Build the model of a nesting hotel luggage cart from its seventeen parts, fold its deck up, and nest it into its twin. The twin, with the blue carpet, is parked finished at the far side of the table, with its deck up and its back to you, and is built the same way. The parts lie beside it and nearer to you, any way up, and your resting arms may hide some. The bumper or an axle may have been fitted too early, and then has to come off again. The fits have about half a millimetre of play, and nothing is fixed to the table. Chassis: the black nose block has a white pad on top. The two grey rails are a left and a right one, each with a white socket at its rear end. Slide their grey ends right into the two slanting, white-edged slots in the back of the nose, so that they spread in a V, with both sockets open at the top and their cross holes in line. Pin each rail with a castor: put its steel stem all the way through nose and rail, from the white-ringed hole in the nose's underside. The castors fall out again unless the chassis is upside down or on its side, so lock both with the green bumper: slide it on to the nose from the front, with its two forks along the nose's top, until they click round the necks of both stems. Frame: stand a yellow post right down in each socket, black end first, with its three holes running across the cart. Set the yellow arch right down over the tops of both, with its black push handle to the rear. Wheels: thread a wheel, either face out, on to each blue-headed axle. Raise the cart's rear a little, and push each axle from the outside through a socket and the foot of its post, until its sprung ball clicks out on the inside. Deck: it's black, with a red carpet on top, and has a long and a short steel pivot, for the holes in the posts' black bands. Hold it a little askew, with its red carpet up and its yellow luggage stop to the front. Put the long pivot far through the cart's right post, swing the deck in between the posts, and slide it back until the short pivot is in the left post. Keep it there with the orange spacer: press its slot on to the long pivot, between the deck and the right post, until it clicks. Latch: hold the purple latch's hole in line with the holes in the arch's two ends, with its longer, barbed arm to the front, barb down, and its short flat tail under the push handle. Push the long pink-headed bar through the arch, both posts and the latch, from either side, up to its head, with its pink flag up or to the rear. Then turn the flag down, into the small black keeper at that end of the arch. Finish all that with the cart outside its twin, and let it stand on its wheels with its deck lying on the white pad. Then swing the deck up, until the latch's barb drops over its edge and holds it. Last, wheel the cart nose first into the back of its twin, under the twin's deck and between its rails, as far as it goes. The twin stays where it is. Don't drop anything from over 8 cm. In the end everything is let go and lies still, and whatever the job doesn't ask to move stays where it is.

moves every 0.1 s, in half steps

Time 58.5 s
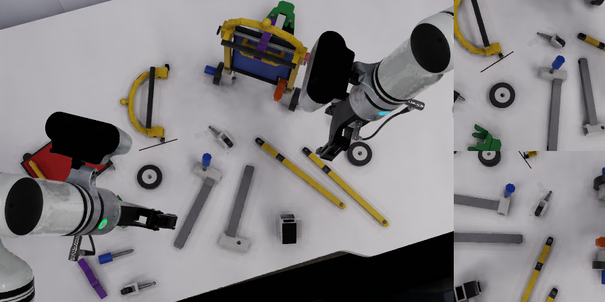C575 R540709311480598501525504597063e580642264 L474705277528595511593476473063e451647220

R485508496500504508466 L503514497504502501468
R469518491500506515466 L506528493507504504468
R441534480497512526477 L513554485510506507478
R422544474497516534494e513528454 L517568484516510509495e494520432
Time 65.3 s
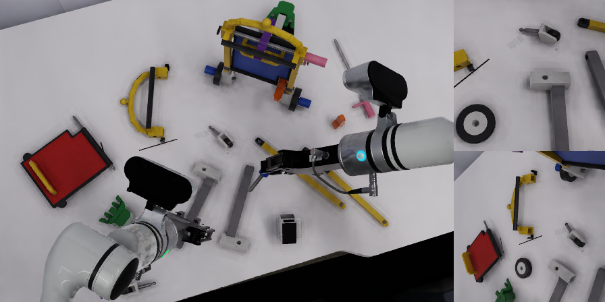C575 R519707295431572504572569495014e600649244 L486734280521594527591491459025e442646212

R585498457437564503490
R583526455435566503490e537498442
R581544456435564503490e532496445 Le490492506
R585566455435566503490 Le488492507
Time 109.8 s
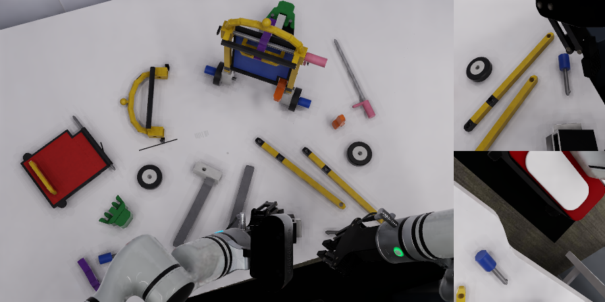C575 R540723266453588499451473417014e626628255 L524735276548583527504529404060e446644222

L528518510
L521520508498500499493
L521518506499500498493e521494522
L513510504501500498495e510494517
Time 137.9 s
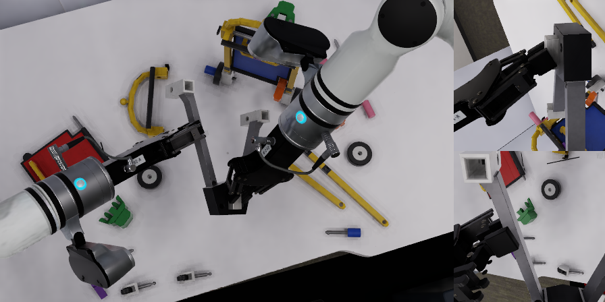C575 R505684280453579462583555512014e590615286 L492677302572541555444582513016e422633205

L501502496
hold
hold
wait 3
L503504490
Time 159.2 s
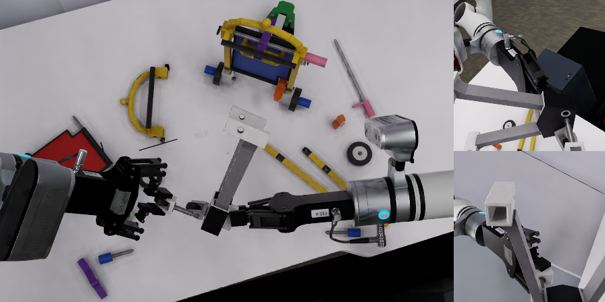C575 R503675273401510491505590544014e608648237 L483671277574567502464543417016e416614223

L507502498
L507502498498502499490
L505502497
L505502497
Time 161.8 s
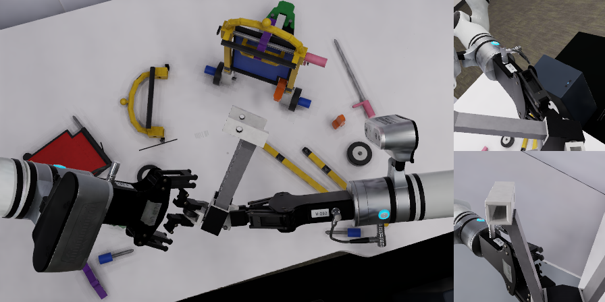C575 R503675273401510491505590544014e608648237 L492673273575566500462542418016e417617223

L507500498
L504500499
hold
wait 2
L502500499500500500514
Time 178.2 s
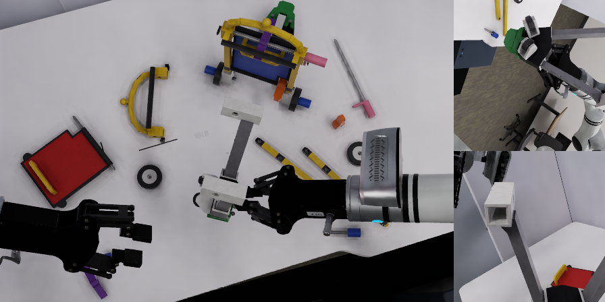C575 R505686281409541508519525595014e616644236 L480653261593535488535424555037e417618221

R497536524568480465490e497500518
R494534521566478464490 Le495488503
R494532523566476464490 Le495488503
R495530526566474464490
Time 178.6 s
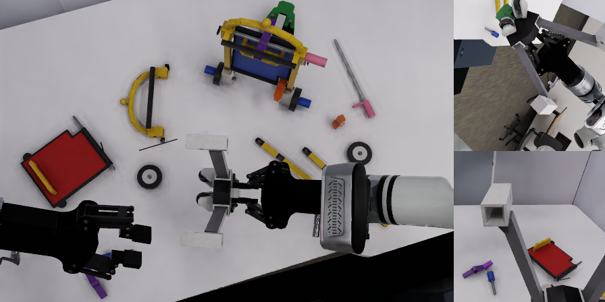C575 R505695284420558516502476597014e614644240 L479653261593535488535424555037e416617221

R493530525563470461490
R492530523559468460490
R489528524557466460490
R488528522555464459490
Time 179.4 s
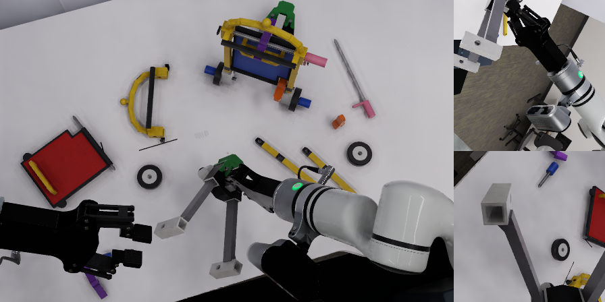C575 R504710292453581535430441541014e595646255 L480653261593535488535424555037e416616221

R487528523542456452490e427476567
R488530522539454451490e421468567
R488526528537454448490 Le497490503
R489526526533454447490 Le497488503
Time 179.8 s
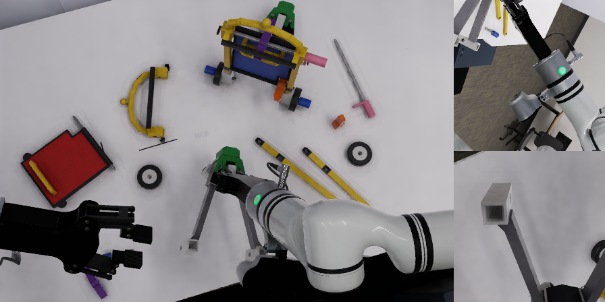C575 R503717296471585544405468501014e579641265 L480653261593535488535424555037e416616221

R486526519528458450490
R487526517523462454490e406464516
R489530511515472467490e428470507
R488532513510480478490
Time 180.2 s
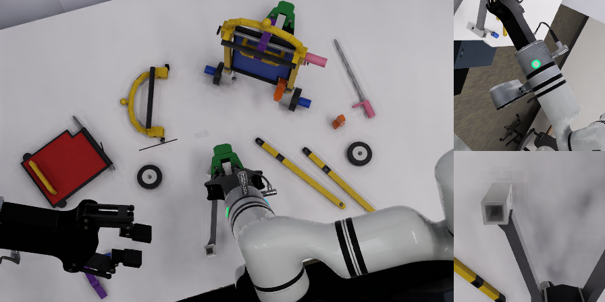C575 R502723298485585550403497476014e563636268 L480653261593535488535424555037e416615221

R493534509505490491490
R495534503
R499520504
R499506502e491494502
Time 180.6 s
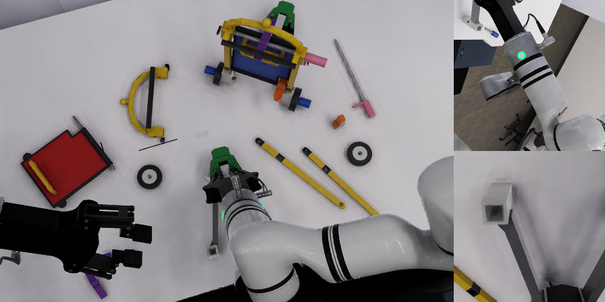C575 R502729298486585550404500473014e560636265 L480653261593535488535424555037e416615221

R499500504e493492504
R498498508
R498498508
R500498506
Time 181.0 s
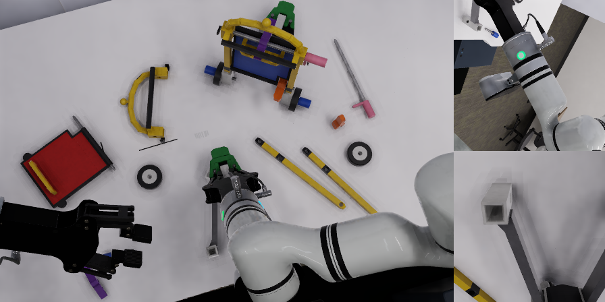C575 R502729298486585551404500473014e560636266 L480653261593535488535424555037e416615221

hold
hold
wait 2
R500502500
R500504500
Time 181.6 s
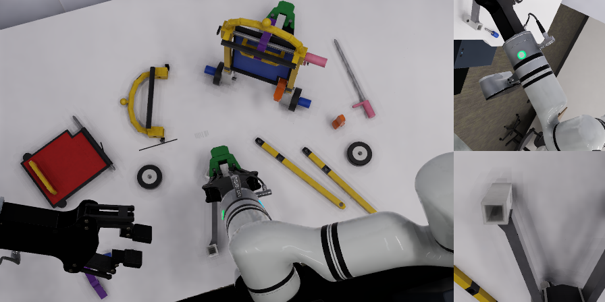C575 R502729299485585551404500473014e560636266 L480653261593535488535424555037e416615221

R500506500
R500506500
R498506499
R500506500
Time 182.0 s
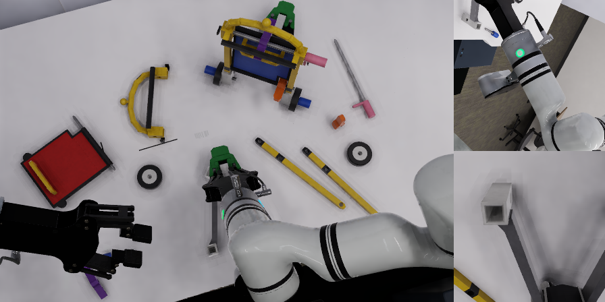C575 R501730299485585551404500473014e560636266 L480653261593535488535424555037e416615221

R501506498
R501504498e495492505
Re494492507
hold
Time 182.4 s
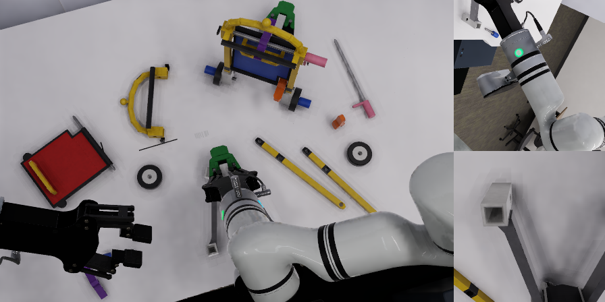C575 R501730299485584551404500473014e559635266 L480653261593535488535424555037e416615221

hold
R501502496
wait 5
R501502498499502502514
R501502498499502502508
R501500498500500500506
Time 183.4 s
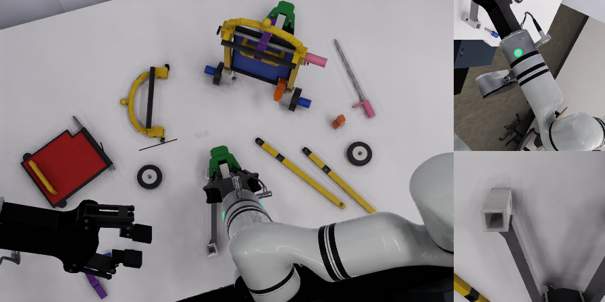C575 R502731299486585551403499474022e559635266 L480653261593535488535424555037e416615221

R498498501
R498498501
R497498503
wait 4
R502484492
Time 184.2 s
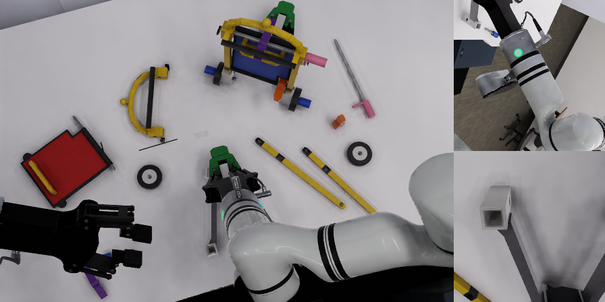C575 R502730298485585551404499474022e559635266 L480653261593535488535424555037e416615221

R507468483
R519470483494516513500
R532480488491534525500
R551496495484552535500
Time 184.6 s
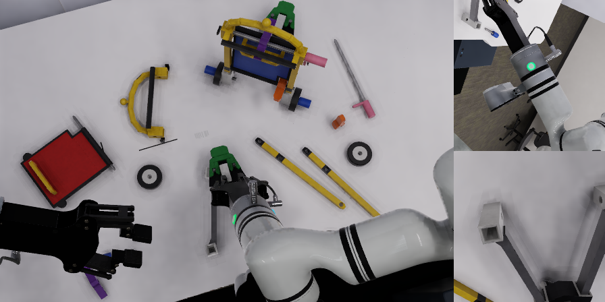C575 R505725295483585550402485490022e567636268 L480653261593535488535424555037e416615221

R557508495479566544500
R566516500476574547500
R566518495474576549500
R568518496472576550500
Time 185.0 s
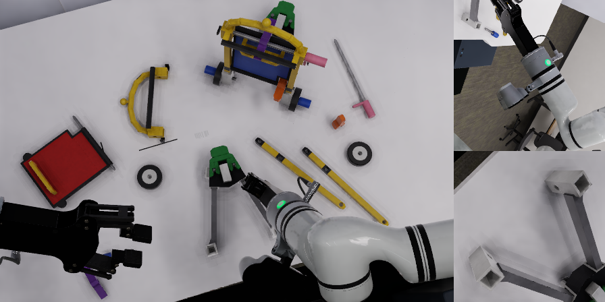C575 R516727294477586545422455544022e586642263 L480653261593535488535424555037e416615221

R568518494470576548500e601518451
R570518495469578545500e590512444
R566516493467576545500
R569516492465576544500
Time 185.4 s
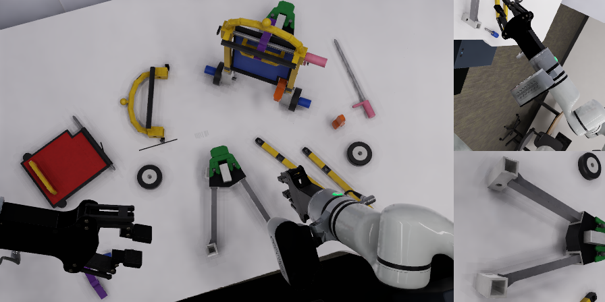C575 R528729294470587540476452585022e603645251 L480653261593535488535424555037e416615221

R569518490463578544500
R567518490462578541500
R563516489462578541500
R557514491465568536500
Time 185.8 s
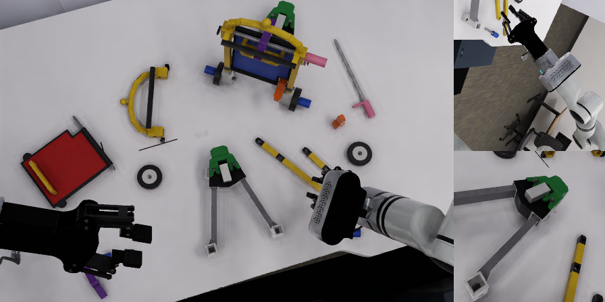C575 R539732293464587535537479590022e613645238 L480653261593535488535424555037e416615221

R550514491467560530500
R539510494475542522500
R526508495484528514500
R516504496492514506500e502500484
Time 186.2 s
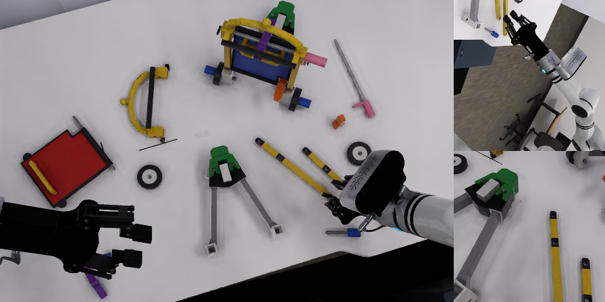C575 R546733292461586532562498578022e617643234 L480653261593535488535424555037e416615221

R507502498
R499502496
hold
hold
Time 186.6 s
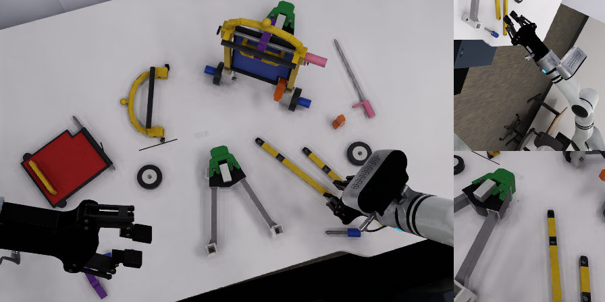C575 R546734292461586532563499578022e616644233 L480653261593535488535424555037e416615221

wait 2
R490506507
R479510517
R460512531
R452516539
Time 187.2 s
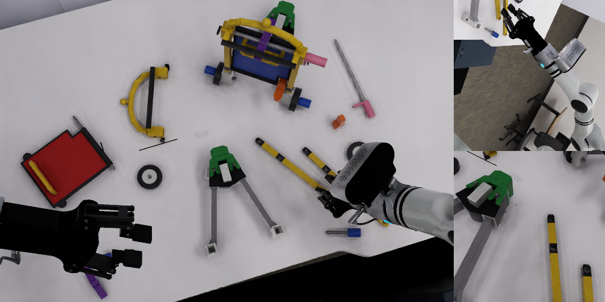C575 R542736296462587532563499578022e612646236 L480653261593535488535424555037e416615221

R456516531
R466516524
R477518516
R482520514
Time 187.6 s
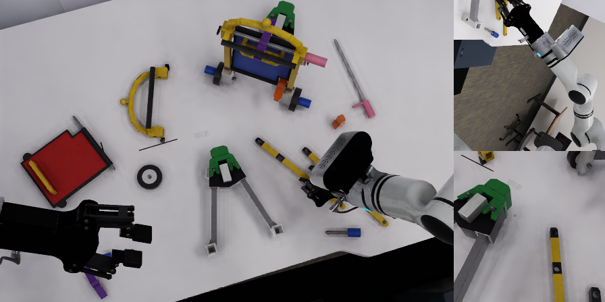C575 R537740300462587532563499578022e606648241 L480653261593535488535424555037e416615221

R485520510502500501495
R487518509500500500495
R488508505
R493500502
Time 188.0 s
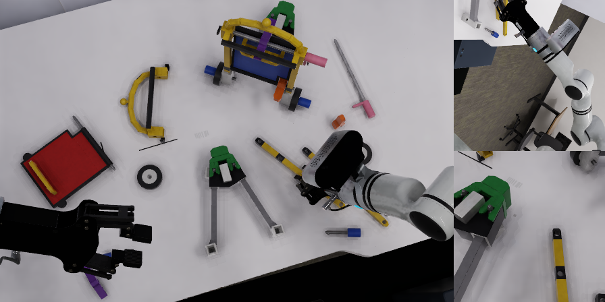C575 R535743301462587532563499578018e603648243 L480653261593535488535424555037e416615221

R496498501502500501483
R498500501502500501483
R498498501499500502491
R498498499499500502491
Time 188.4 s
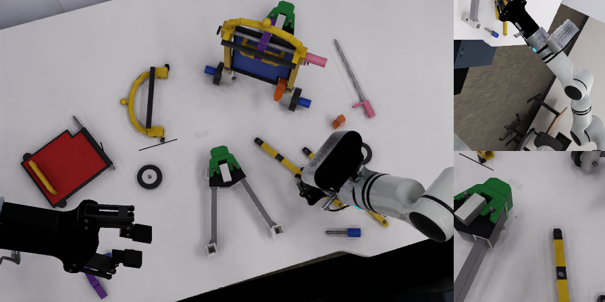C575 R534743301461587532563500577010e603648243 L480653261593535488535424555037e416615221

R501500502502500501491
hold
hold
hold
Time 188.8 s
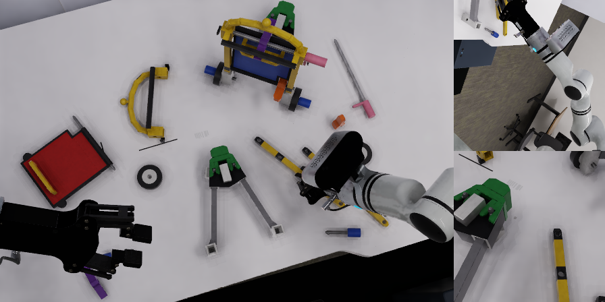C575 R534743302461586533563499578010e604648243 L480653261593535488535424555037e416615221

hold
R500482500
R500464500
R499450498492510508491
R499448489482520514491
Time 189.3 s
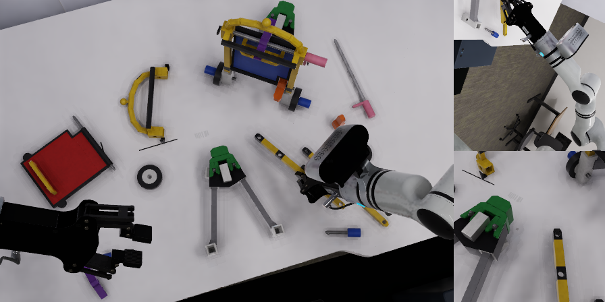C575 R534736301459586530567506574010e606648242 L480653261593535488535424555037e416615221

R493450479466536526491
R487452472453550535491
R489452466444558536491
R485450463438558535491
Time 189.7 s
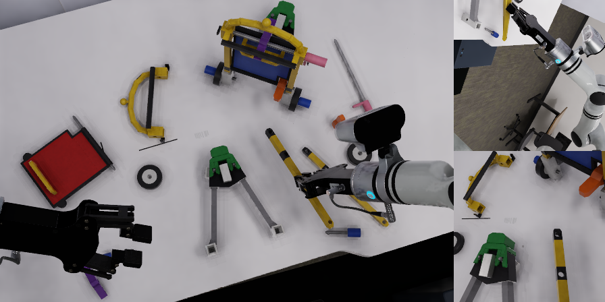C575 R531726295448584517582544536010e609647240 L480653261593535488535424555037e416615221

R484450460435558534491
R484450462433556531491
R482450460430554528491
R482450462427552525491
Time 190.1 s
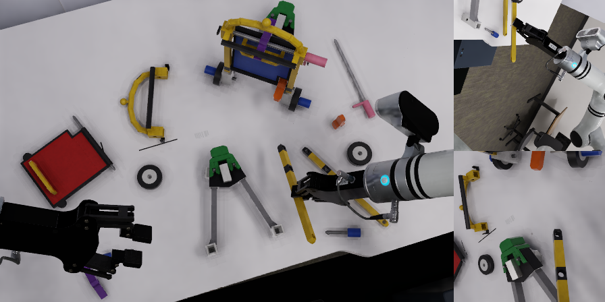C575 R528716287434575502572564473010e609647239 L480653261593535488535424555037e416615221

R482450462425550523491
R480448461424548520491
R482448462421544515491
R481448464422542514491
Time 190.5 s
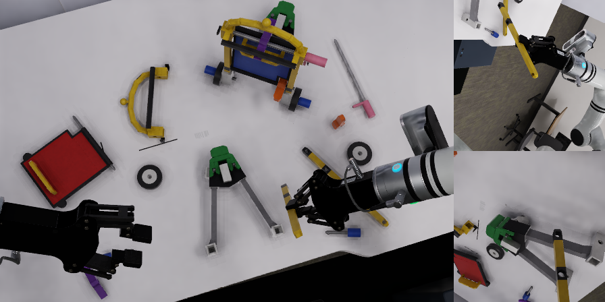C575 R525705279423563488545540420010e608647240 L480653261593535488535424555037e416615221

R484456469433534510492
R487466472442526509491
R490488483459516505492
R493508490472510503491
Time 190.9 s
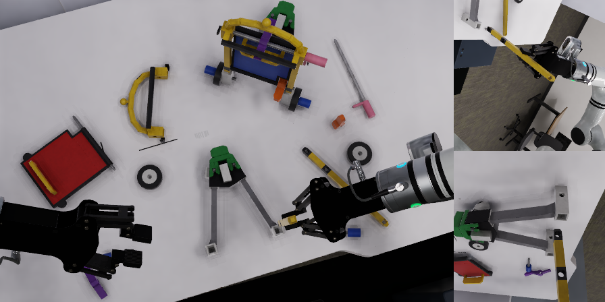C575 R522701274418553480529508405010e607647241 L480653261593535488535424555037e416615221

R497522497485506502492
R498528499
R497518503
R498504501
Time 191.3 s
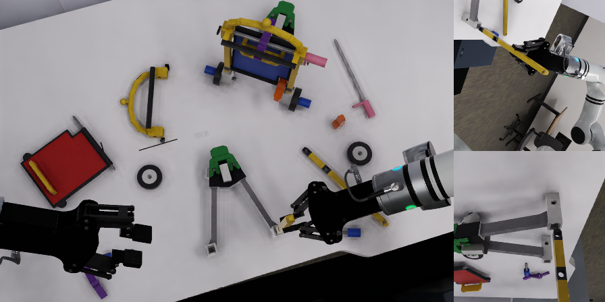C575 R522705274417551479527504404010e605648242 L480653261593535488535424555037e416615221

hold
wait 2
R499502502500498500492
R501502502499494502492
R501504502
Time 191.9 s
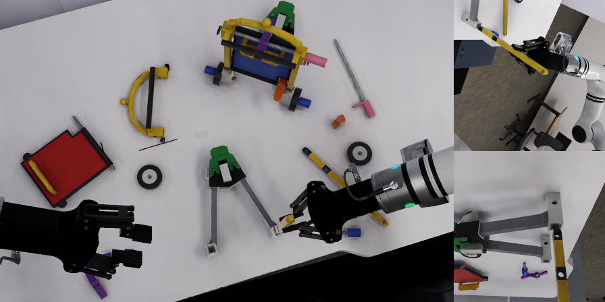C575 R522705274417551477529504404010e604648244 L480653261593535488535424555037e416615221

R501504502
R502504501
R502506501
R499506502
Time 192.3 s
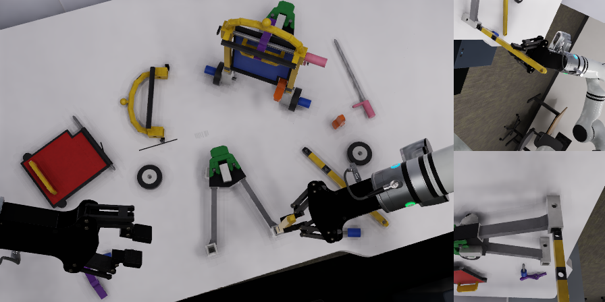C575 R523706274417551476530504405010e604647245 L480653261593535488535424555037e416615221

hold
R499502502
R500504500e506496508
R499506502e506494508
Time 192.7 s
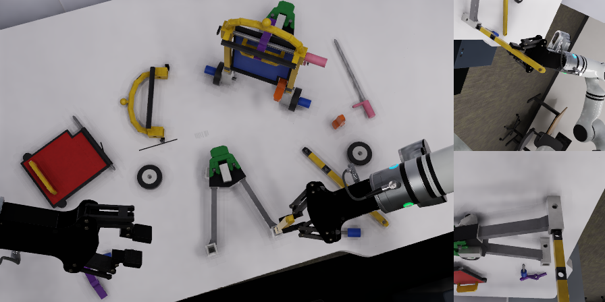C575 R522707274417550476530504405010e604647245 L480653261593535488535424555037e416615221

R503506503
R501506502
R500504500
hold
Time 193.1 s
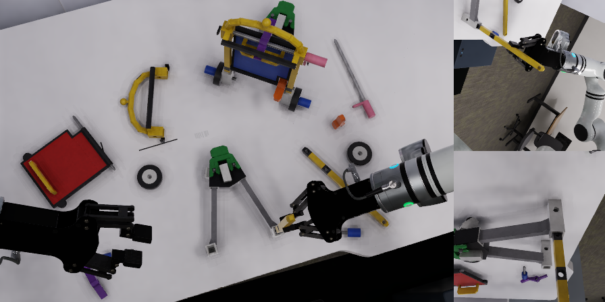C575 R522708275417551476529504404010e605647246 L480653261593535488535424555037e416615221

hold
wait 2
R500512500
R499522502
R499526502498500501491
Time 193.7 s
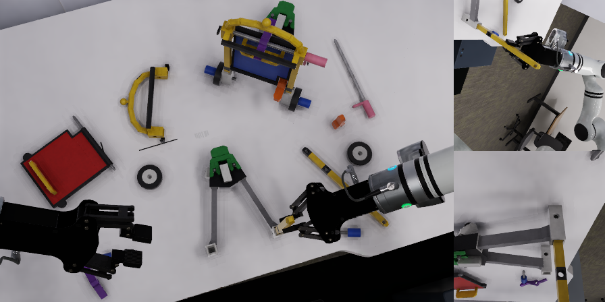C575 R523711275417550476530504405010e604647247 L480653261593535488535424555037e416615221

R499526502
R499520502
R499514502
R499510502
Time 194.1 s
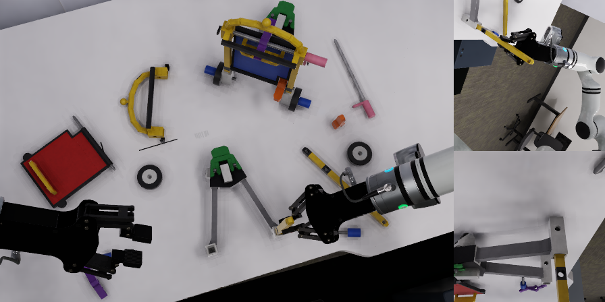C575 R523715275417550476530503405010e601647249 L480653261593535488535424555037e416615221

R499508502
R498506501
R498506501
R499504502
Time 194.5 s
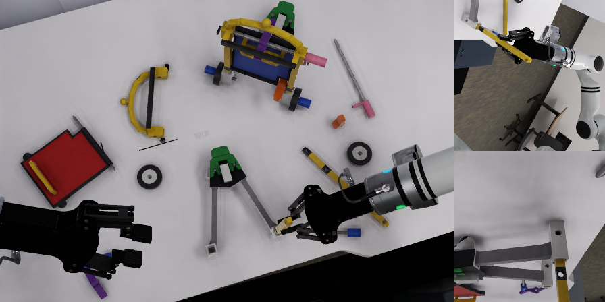C575 R522716275417550476530503405010e601647250 L480653261593535488535424555037e416615221

hold
hold
hold
hold
R502502501500500500514
